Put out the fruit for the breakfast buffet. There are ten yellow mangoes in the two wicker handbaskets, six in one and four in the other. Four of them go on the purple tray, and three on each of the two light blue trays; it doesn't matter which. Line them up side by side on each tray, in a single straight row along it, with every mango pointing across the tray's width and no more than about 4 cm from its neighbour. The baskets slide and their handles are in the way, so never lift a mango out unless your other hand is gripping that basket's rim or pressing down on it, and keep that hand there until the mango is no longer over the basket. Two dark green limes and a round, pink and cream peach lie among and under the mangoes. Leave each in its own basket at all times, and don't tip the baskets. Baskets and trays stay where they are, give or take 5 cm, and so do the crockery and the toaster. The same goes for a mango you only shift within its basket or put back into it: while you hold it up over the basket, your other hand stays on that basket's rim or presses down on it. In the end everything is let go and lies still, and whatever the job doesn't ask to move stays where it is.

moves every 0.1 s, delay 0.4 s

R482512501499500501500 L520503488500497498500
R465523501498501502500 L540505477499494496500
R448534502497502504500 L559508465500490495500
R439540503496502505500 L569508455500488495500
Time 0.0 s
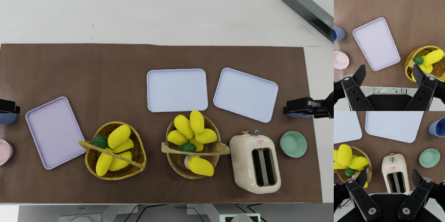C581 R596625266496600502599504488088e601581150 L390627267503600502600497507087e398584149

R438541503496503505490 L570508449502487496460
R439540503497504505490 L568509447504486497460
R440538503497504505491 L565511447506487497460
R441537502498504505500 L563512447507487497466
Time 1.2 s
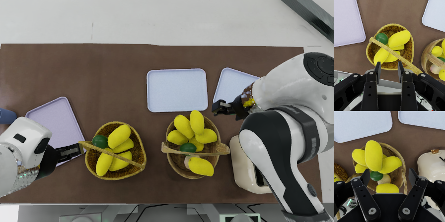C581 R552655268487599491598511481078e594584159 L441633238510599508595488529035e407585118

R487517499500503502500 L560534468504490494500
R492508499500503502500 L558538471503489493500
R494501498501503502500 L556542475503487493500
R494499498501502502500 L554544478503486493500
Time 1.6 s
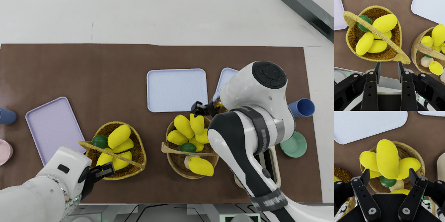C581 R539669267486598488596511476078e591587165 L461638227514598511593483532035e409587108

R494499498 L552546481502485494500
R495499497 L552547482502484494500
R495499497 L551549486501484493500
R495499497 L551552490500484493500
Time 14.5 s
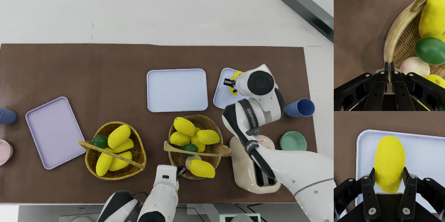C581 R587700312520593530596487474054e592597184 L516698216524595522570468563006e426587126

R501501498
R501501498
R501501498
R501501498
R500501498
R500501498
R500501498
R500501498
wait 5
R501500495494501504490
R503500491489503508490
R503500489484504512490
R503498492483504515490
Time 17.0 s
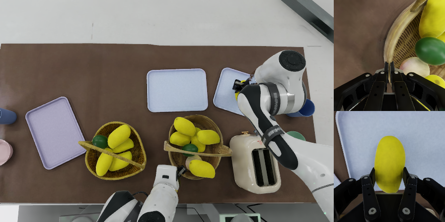C581 R592699301504600501594496467054e597598186 L516698216524595522570468564006e426587126

R492513514501499504490
R492513514501499504490
R492513514501499504514
R492513514501499504514
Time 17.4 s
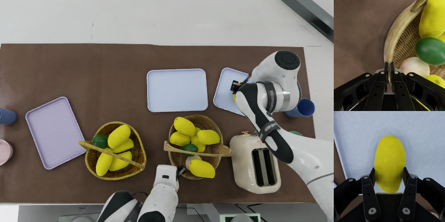C581 R591704301503600498594496467054e597601189 L516698216524595522570468564006e426587126

R492513514501499504514
R493513513501499503511
R496508511
R499501507
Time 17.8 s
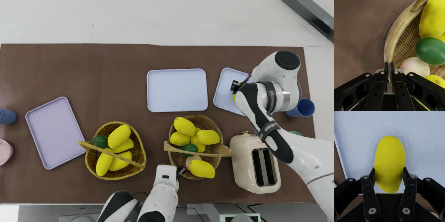C581 R591704301503600498594496467056e597601189 L516698216524595522570468564006e426587126

R500495503
R500493499
R501494497
R501496495
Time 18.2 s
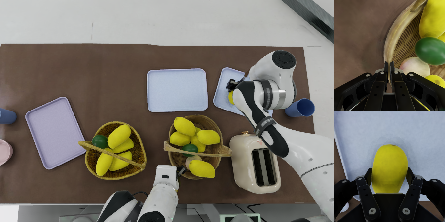C581 R589709304500600499595499468068e597604192 L516698216524595522570468564006e426587126

R501497494
R492497496
R484497499
R481498500
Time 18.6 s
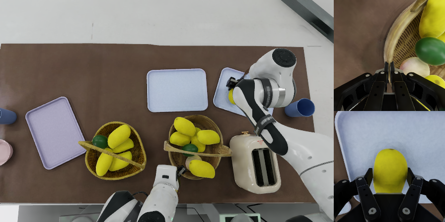C581 R589708306500600500595500468068e597605193 L516698216524595522570468564006e426587126

R482498501
R489487501
R495475501
R500461494500500500500
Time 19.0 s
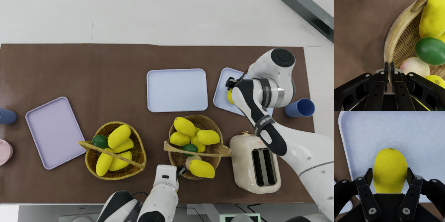C581 R587708306500600500595500469068e596605193 L516698216524595522570468564006e426587126

R502450487501498500500
R503440468503490501509
R504433450504483501509
R505433430505477501509
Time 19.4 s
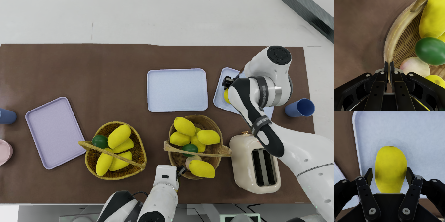C581 R583704306500600500596500471068e595604191 L516698216524595522570468564006e426587126

R506434415506473501500
R504440405506471500500
R503446401507470499500
R499457400507470498500
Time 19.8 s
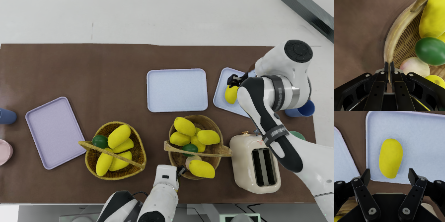C581 R584686302499600504598502482077e596596182 L516698216524595522570467564006e426587126

R497466402507470497500
R492477402507471496500
R487483402507471495500
R480491404508474495500
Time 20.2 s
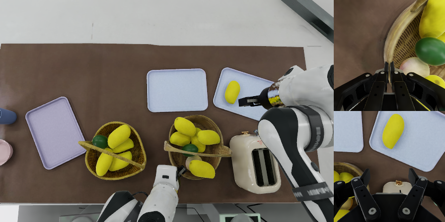C581 R584665279496599510599503513077e599583155 L516698216524595522570467563006e426587126

R475495407509476494500
R467502413511479494500
R462507418512480493500
R453516430513479492500
